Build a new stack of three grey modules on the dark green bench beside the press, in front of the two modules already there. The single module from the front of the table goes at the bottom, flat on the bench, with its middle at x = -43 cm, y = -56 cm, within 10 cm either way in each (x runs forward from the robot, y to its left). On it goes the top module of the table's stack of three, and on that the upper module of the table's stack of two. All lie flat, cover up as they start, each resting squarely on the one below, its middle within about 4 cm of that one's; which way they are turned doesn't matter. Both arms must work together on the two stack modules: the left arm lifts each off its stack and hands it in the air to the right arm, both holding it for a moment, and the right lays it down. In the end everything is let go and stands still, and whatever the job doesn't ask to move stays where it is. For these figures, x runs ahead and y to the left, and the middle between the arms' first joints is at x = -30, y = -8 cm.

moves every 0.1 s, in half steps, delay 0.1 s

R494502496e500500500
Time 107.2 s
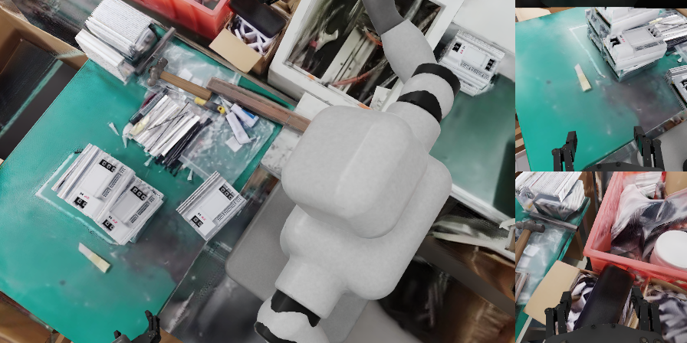C577 R505782435420559516521502598073e598764359 L431785228458558569584496555072e539754186

R481506483499496498500e496500501
R462514464499490496500e492502503
R443518446499486496500e486504503
R428522426498482494500e484504501
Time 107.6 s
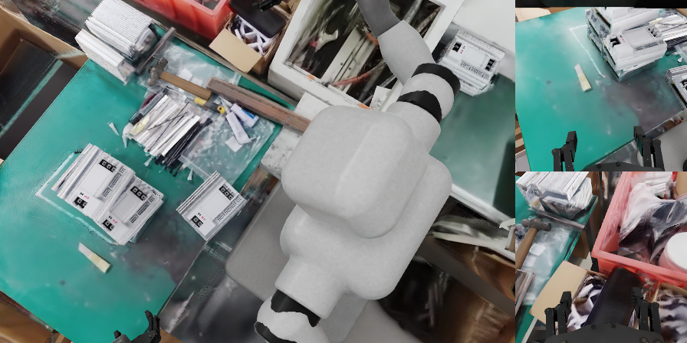C577 R499785429421560511516503599073e597764360 L431785228458558569584496555072e539754186

R418526406498478494500e480504503
R412528389500476494500e478506503
R410530370499472492500e476506504
R411530353499470492500e472504505
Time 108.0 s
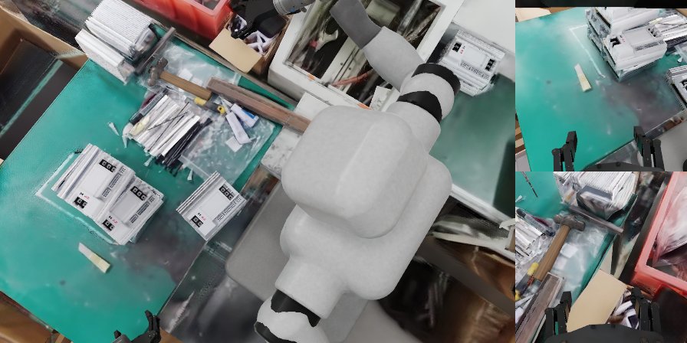C577 R482791407424565497500504600073e593765360 L431785228458558569584496555072e539754186

R418530342501468491500e472504505
R427530326501464491500e470504506
R440526322502464493500e470504506
R456526318502464493500e470504504
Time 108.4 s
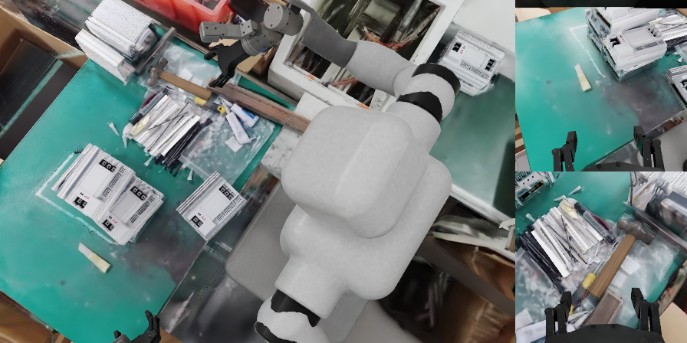C577 R468797378430569483480503598073e588765361 L431785228458558569584496555072e539754186

R474526316504464492500e470502504
R488524320506464492500e470502506
R503522325506464494500e470500506
R516520338506466494500e472500505
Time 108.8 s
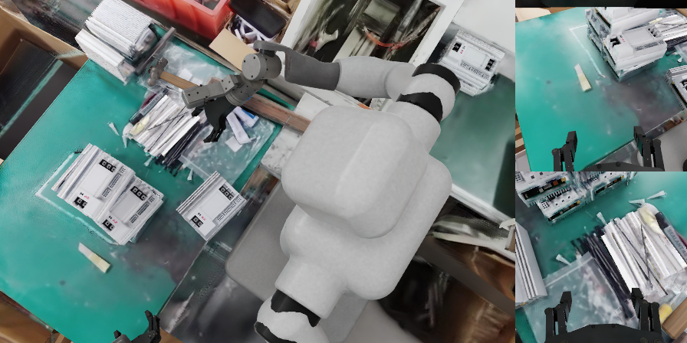C577 R464803342440574469456502590073e583766362 L431785228458558569584496555072e539754186

R527518353504468494500e476500504
R533514370505470496500e478500503
R538514389505474496500e480500503
R538512408505476496500e482498502
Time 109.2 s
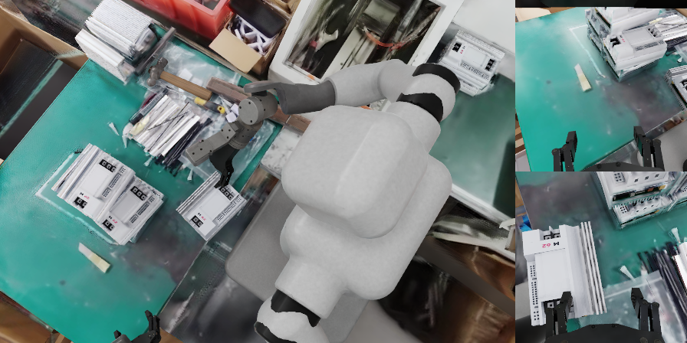C577 R471808311452578460437501577073e578766363 L431785228458558569584496555072e539754186

R534510427505482496500e486498503
R525506449504488499500e490500501
R515502469502492499500e494500502
R504500488e496500501
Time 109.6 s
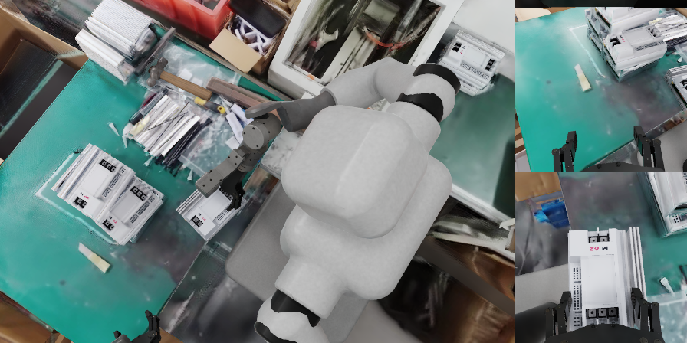C577 R476809301458580458430500571073e575766363 L431785228458558569584496555072e539754186

hold
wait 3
R497502499
R496506495
R496508495
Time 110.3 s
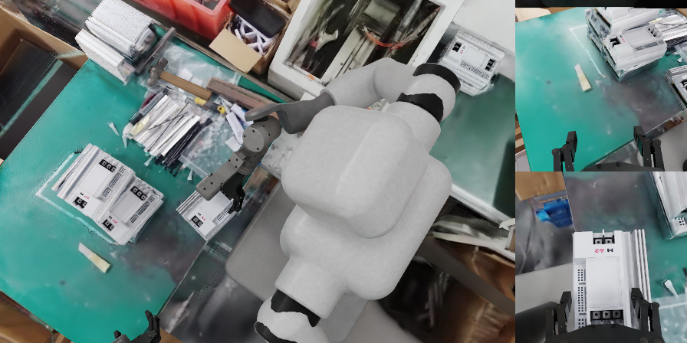C577 R476810299458580457429500571073e575766363 L431785228458558569584496555072e539754186

R496508495
R499512496
R499516498
R502514499
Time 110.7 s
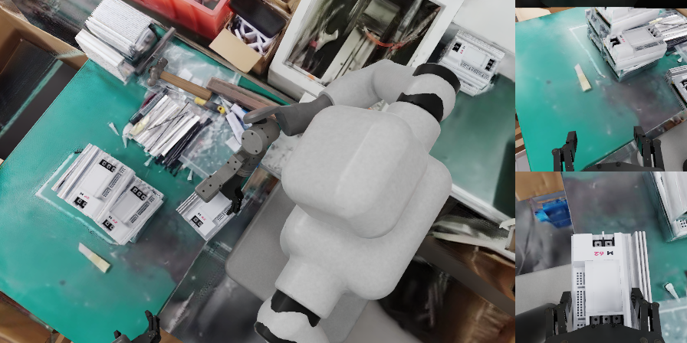C577 R475811299458580458429500570073e574766362 L431785228458558569584496555072e539754186

R502514499
R502514499
R502512499
R502514499
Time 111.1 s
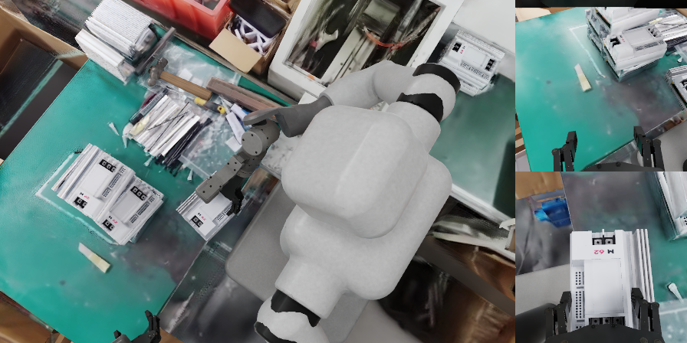C577 R475814299458580458429500571073e575767362 L431785228458558569584496555072e539754186

R502516499
R502514499
R502512499
R501514497
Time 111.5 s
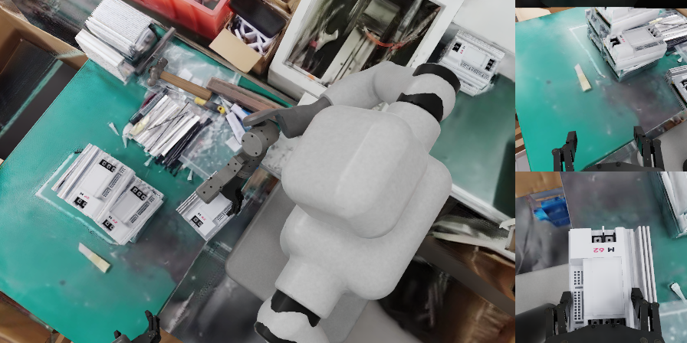C577 R475816299458580458429500570073e575767361 L431785228458558569584496555072e539754186

R502514499
R502508499
R502504499
hold
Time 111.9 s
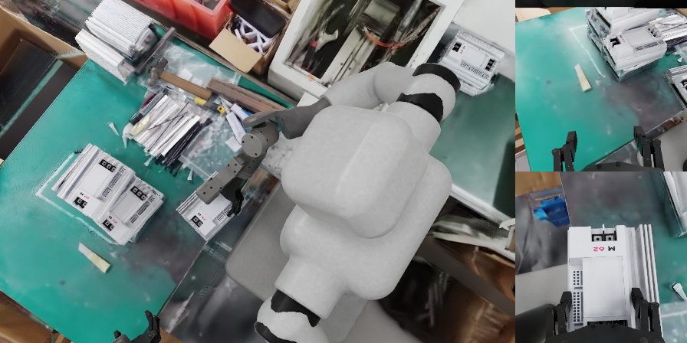C577 R475817299458580458429500571073e575767361 L431785228458558569584496555072e539754186

hold
R502502499501500502460
R502502499501500502460
R501502502500500500460
R501502502500500500460
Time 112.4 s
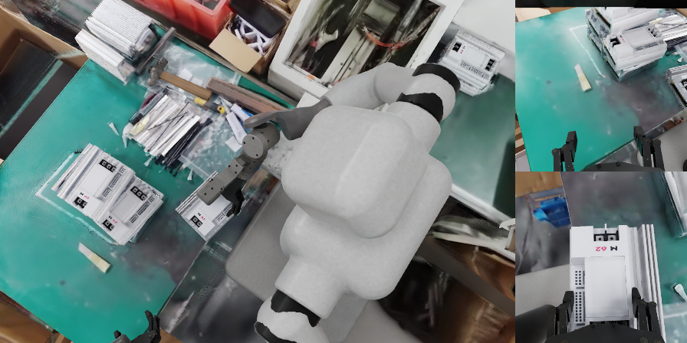C577 R475817298457580458429499570067e576767361 L431785228458558569584496555072e539754186

R501500502500500500460
R503490501
R503480501
R501458497
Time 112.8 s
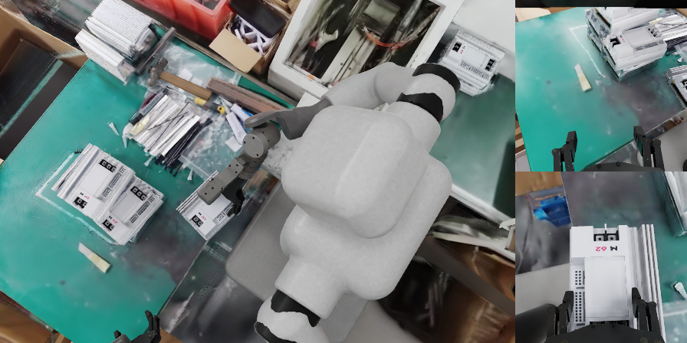C577 R476817299458580458429500571067e576767361 L431785228458558569584496555072e539754186

R497436492
R495438491
R494454496
R495474498
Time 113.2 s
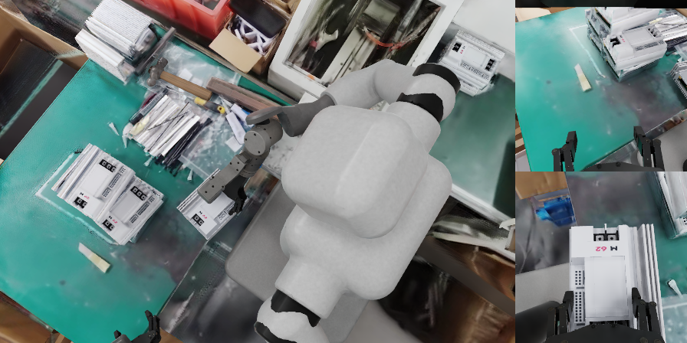C577 R477809298458581458429500571067e575766363 L431785228458558569584496555072e539754186

R492482496
R494488496
R494486496
R494486496
R494488496
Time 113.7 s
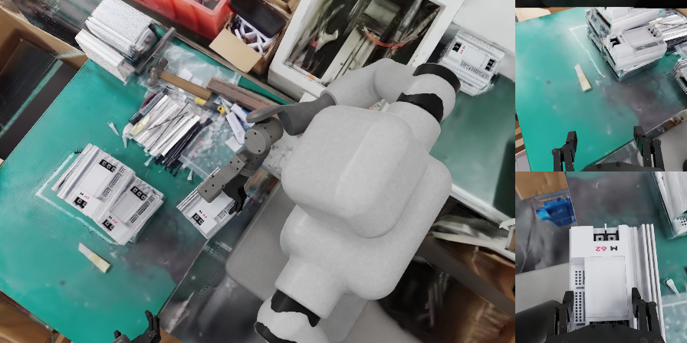C577 R477808298458581458429500571067e575766363 L431785228458558569584496555072e539754186

R497492497
R497494497
R497496497
hold
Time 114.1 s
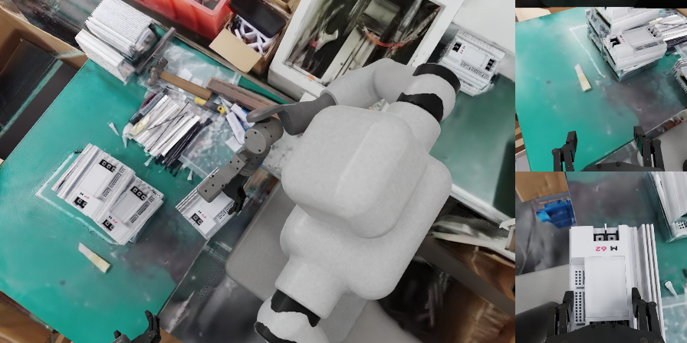C577 R477807298457580458429500571067e575766363 L431785228458558569584496555072e539754186

hold
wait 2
R510496509
R519494517
R537490534498500501490
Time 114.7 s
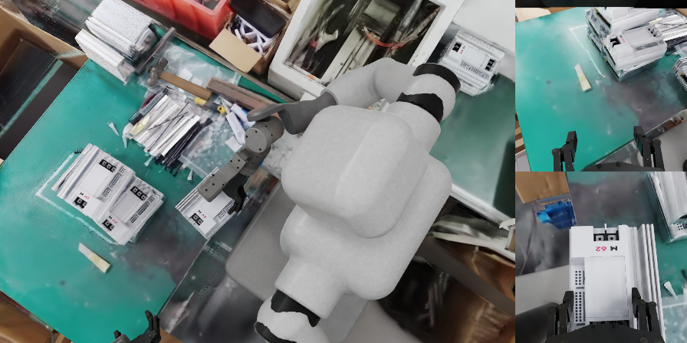C577 R477806299457580457429499570067e576765364 L431785228458558569584496555072e539754186

R551488544
R547492543
R546490541
R553488543498498501490
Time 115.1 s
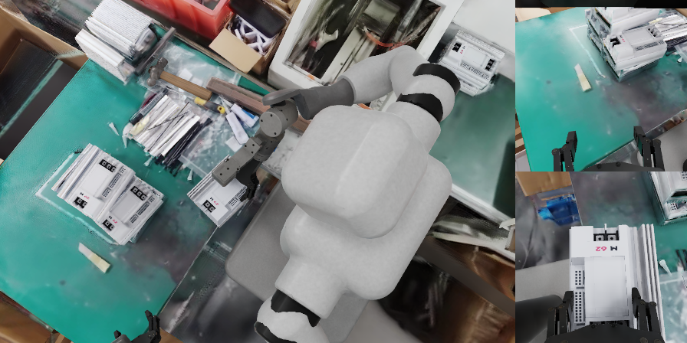C577 R487802307457579456429500570067e587760370 L431785228458558569584496555072e539754186

R556490552
R538496537
R538496536
R548492540
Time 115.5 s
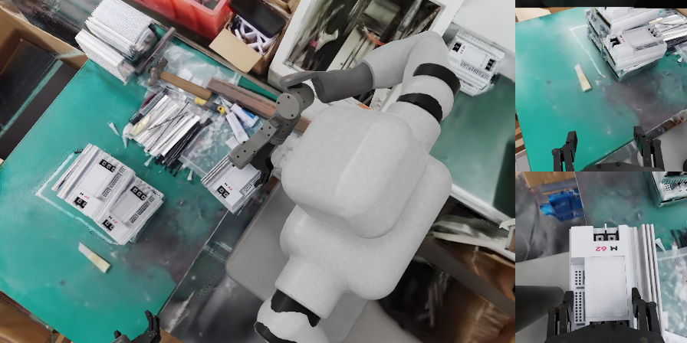C577 R495800315456578455428500569067e599752375 L431785228458558569584496555072e539754186

R555496555
R538500537
R538500537
R547496545
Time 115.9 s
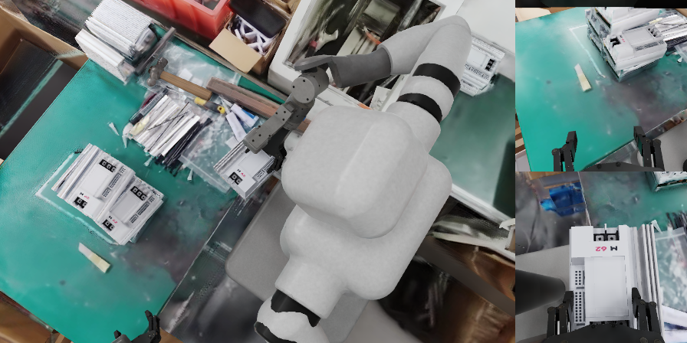C577 R502799323456578455428500570067e607743378 L431785228458558569584496555072e539754186

R555502559505502496490
R537504540504502494490
R538504537
R546500547501502497490
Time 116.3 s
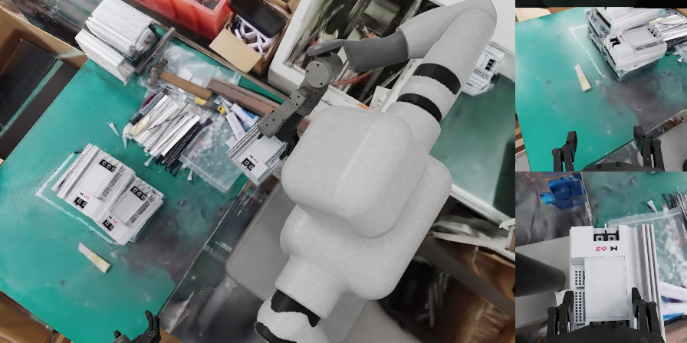C577 R511797332456578455428500570067e615727382 L431785228458558569584496555072e539754186

R555506561504502494490
R541508539504500494490
R547510537504500494490e426324549
R557504542e409302538
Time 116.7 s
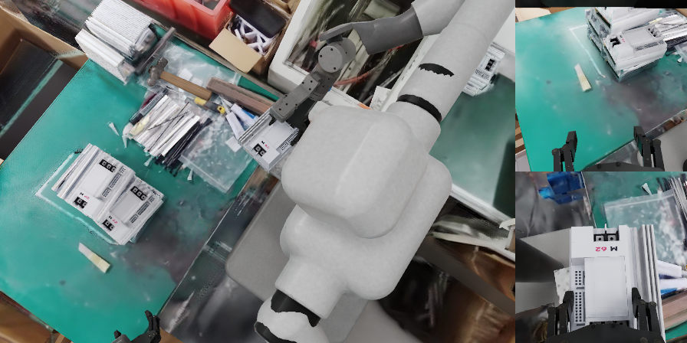C577 R517796340456579457430500571067e615708386 L431785228458558569584496555072e539754186

R575514563507500491490e431340509
R553512549507502491490
R547504532503504497490
R559502528
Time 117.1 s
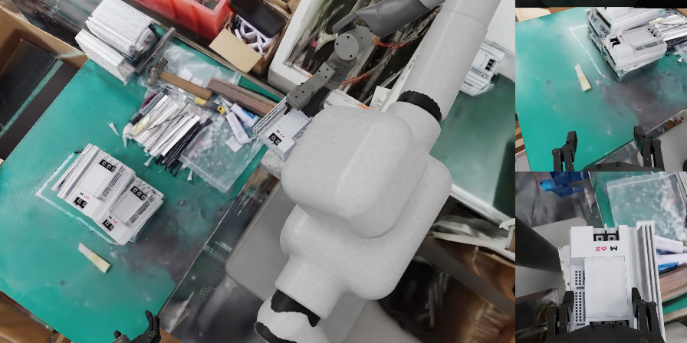C577 R528796348456579458430500572067e604680389 L431785228458558569584496555072e539754186

R576506535502504495490e504450475
R552506527503504497490e521478480
R549504513502506499490
R561502506501506502490
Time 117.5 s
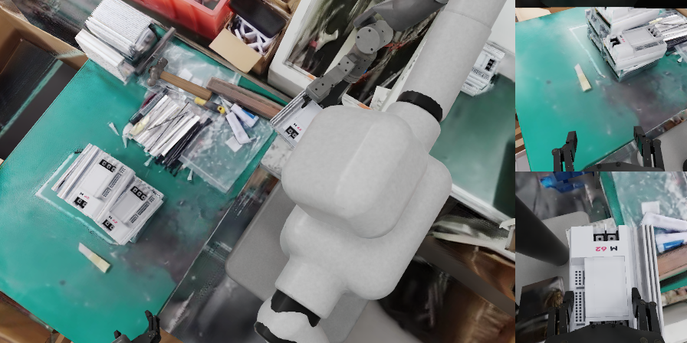C577 R538797351456580459432500573067e604673386 L431785228458558569584496555072e539754186

R581506501499506498490
R556506502e516488486
R556506495499504498490e522494484
R561502492
